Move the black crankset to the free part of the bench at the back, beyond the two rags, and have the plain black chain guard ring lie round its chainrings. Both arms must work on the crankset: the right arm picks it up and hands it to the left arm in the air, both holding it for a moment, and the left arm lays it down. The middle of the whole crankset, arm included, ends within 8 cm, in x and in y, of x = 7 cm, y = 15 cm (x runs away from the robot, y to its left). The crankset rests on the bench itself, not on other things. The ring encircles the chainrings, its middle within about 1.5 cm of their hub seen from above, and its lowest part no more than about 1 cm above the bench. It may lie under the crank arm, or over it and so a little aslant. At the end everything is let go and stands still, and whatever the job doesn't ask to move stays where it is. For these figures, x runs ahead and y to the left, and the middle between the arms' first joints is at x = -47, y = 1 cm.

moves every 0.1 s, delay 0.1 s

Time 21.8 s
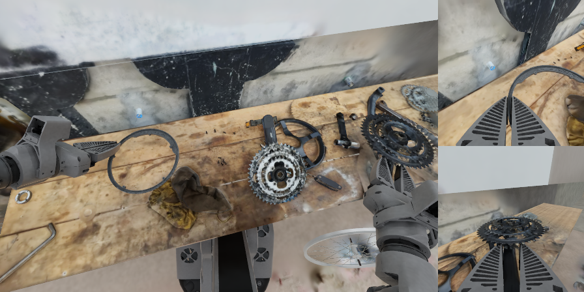C563 R613614295550534580584500446033e562589142 L428632315530575559592495460007e387543187

R475496504500490500490 L516493537503495503494e502507532
R483497502500493500490 L510485532504496502494
R480496503500492500490 L510488532504497503494
R474495504500490500490 L514501532503496503494e505518529
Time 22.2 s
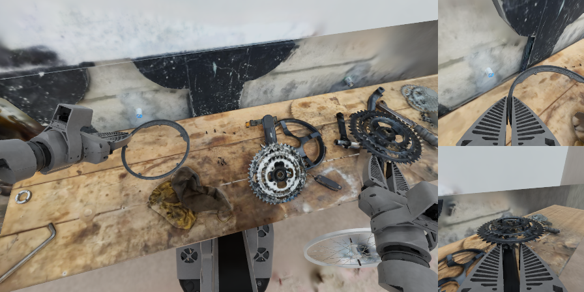C563 R604613296540534585590500457033e567586138 L436636323524577560594497466007e388546198

R476494504501490500490 L510492537505495503494e506528524
R474494504501489500490 L510498534505497501494
R470493505501488500490 L510513527503499500494
R477493504500491501490 L504511521
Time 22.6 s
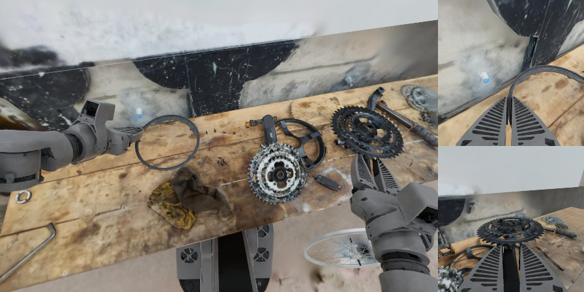C563 R592611298526533591596500472033e572584135 L441641333520576562595500469007e390554207

R476493504500490500490 L503510519
R469492505500487500490 L502520516
R476496503500490500490 L501514511
R478495503501491500490 L499504509
